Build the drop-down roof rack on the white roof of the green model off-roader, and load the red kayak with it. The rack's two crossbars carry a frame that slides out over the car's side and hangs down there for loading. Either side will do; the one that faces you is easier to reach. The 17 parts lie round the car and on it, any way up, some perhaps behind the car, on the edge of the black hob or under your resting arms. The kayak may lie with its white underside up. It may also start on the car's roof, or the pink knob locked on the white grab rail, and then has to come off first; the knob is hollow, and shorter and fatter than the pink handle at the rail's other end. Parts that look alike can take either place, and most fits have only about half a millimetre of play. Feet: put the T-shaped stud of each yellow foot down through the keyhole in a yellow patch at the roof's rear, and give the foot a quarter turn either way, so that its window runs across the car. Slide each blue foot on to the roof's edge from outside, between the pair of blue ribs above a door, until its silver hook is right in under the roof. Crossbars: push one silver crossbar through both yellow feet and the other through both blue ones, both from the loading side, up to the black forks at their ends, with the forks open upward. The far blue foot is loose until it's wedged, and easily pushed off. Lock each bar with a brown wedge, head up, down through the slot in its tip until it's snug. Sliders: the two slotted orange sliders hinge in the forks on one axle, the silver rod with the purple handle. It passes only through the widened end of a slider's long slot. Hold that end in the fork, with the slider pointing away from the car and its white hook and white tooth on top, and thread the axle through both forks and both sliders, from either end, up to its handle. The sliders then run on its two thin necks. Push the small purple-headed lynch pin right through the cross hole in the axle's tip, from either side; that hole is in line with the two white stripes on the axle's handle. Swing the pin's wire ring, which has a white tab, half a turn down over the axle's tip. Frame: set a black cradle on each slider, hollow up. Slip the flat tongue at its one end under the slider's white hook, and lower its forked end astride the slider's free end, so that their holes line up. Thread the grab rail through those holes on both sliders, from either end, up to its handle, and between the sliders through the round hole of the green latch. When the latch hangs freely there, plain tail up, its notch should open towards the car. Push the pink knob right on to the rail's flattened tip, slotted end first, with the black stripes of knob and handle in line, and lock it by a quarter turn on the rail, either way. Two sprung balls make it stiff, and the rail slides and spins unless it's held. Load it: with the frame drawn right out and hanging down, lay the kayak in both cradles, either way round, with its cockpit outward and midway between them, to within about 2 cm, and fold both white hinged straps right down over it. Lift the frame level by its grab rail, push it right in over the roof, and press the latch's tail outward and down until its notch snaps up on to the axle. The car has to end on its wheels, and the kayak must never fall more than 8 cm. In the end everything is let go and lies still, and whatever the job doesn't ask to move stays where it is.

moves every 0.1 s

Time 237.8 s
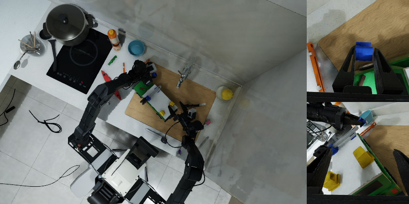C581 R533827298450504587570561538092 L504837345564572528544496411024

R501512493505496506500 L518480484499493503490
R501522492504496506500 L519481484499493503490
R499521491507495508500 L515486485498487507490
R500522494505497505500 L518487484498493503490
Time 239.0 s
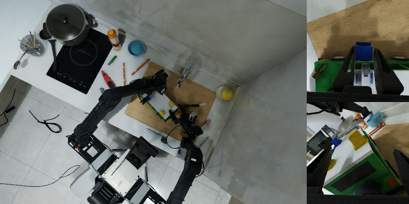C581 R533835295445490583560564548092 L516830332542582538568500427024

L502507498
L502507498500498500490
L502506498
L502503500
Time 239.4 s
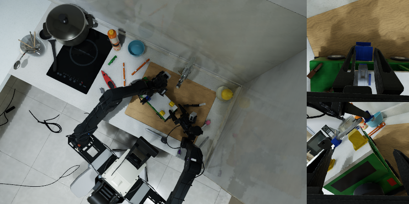C581 R533835295445490583560564548092 L517832331540583538569500428024

hold
hold
hold
hold
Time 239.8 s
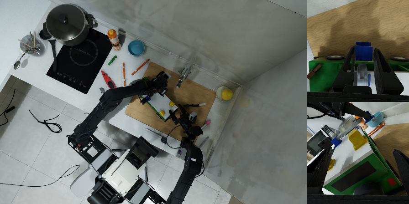C581 R533835295445490583560564548092 L517832331541583539569500428024

hold
hold
hold
L499501499500499502490
L497502499499498504490
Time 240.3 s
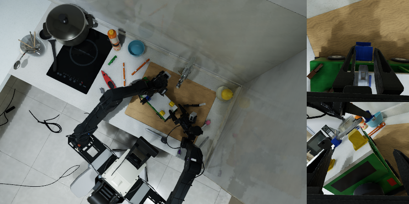C581 R533835295445490583560564548092 L516832331539583540570501429024

L499502498499499503490
L501502498
L500502498
hold
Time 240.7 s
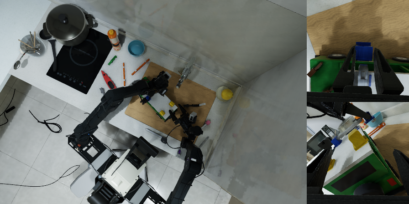C581 R533835295445490583560564548092 L516833331537584539571502429024

hold
hold
hold
L499498498500500499490
L498496497500500498490
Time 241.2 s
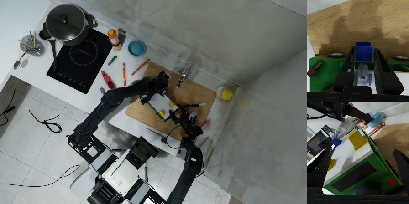C581 R533835295445490583560564548092 L516834331537584539571502429024

L497495496
L496494497
L496496496
L496497496
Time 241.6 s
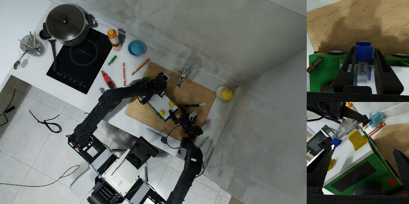C581 R533835295445490583560564548092 L515833329538584539571501429024

L498497498
L499497500
L500498500
hold
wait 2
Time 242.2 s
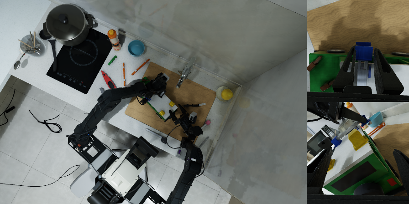C581 R533835295445490583560564548092 L514833328538584539571501429024

hold
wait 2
L499498500501500500490
L498496500502500501490
L496496498
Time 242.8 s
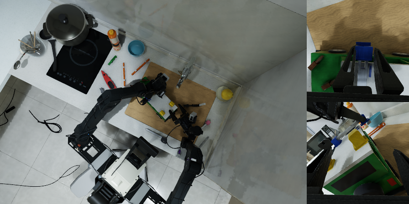C581 R533835295445490583560564548092 L514832328538583540571502430024

L495498496
L497499497
hold
hold
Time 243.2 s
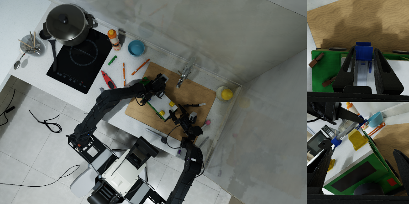C581 R533835295445490583560564548092 L513832327537583540571502429024

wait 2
L498500499501500499490
L497500497502500498490
L495501496
L495500495
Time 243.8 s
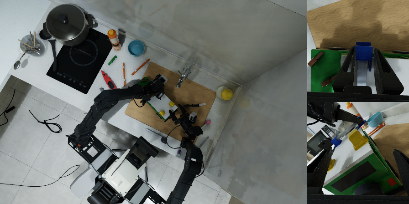C581 R533835295445490583560564548092 L512832326539582542571502430024

L495501496
L496501496
L497501497
L498501498
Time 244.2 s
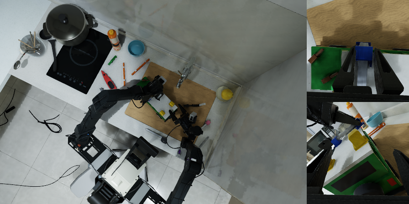C581 R533835295445490583560564548092 L511832325539582542571502430024

hold
hold
hold
L498501498
L497501497
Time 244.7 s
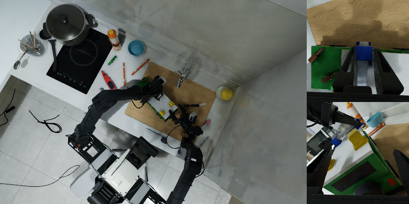C581 R533835295445490583560564548092 L510832325539582542571502430024

L495501496
L495501495
L495501495
L495501495
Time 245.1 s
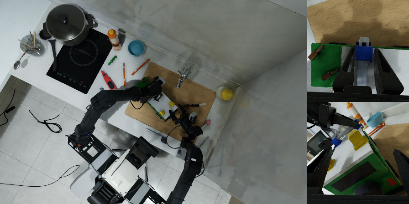C581 R533835295445490583560564548092 L509832324540581543571502430024

L496500496
L496501496
L496501496
L496501496
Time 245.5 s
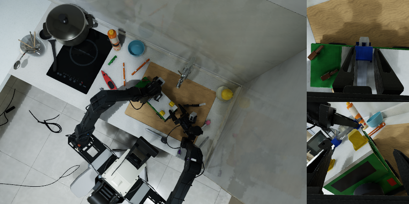C581 R533835295445490583560564548092 L509832324540581543571502430024

L496501496
L496501496
L496501496
L496501496
L496501496
L496501496
L496501496
L496501496
L496501496
L497502497498501502490
L498503499497501503490
L499503500497501504490
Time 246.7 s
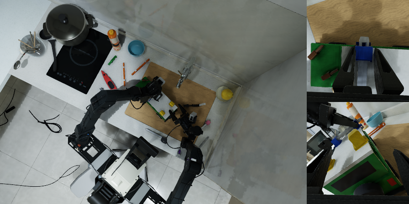C581 R533835295445490583560564548092 L509832324539582541571501429024

L500503501497501503490
L500501500
L498500498
L496501497
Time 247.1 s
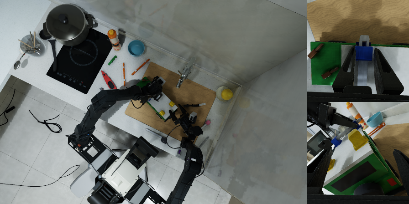C581 R533835295445490583560564548092 L509832323539583540570501429024

L495501496499500502490
L497501497
L498502498
L497502498
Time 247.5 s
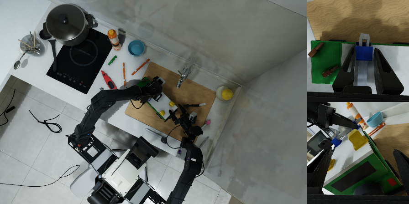C581 R533835295445490583560564548092 L508832323538584540571501429024

L497502498
L498502498
L498502498
L498501498
L498501498
L498501498
L498501498
L498501498
L498501498
L498501498
L498501498
R504496486495504495500 L499501499500500500490
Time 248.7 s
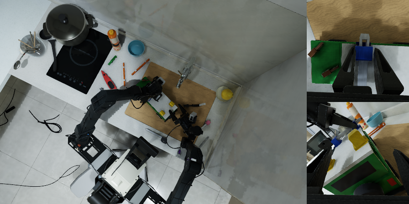C581 R533836294445491583561563547092 L508832323538584540571501429024

R507492473490508490500 L501500500
R507487478493506493500
R507483477495505493500 L500500500500499500514
R508489471491508490500 L500500500500499500513
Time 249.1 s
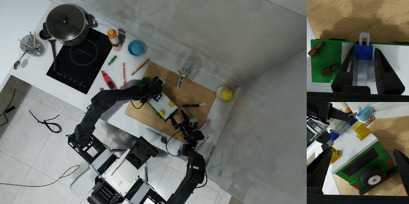C581 R535833287452504587571560537092 L508832323537584539571501430025

R505492476492506494500 L501499501501500499510
R505485475494505493500 L500488499
R507488470491508490500 L496479495
R504489476493505494500 L497481496
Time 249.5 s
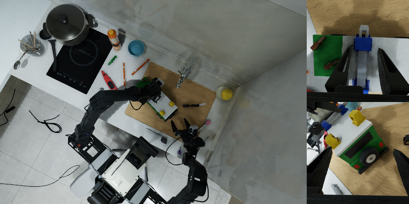C581 R538831275463523590582555519092 L506829320537584539571502429035

R504485476494505493500 L493483497496495496500
R507490470490508490500 L489483496492490496500
R503490476493505494500 L493486498495493497500
R504485476495505493500 L497492503495491496500
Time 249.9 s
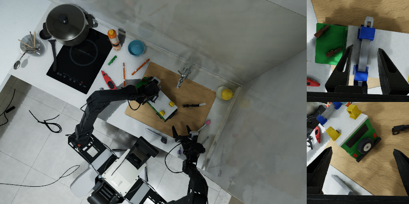C581 R541828265474536590588547506092 L502824318535587535578494437035

R508489469491508490500 L495500504491487496500
R503490476494505493500 L497502505494491497500
R504485476495505493500 L497503506494491497492
R507490469490507490500 L496505505491488496492
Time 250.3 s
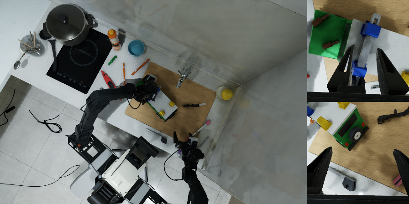C581 R543826257486548587592538494092 L500825318534589531584485448032

R504490476494505493500 L497503506494491498500
R504486477495505493500 L497503506494491498500
R507491469490507490500 L497505506491488496500
R503490477494504494500 L498504506495491497500
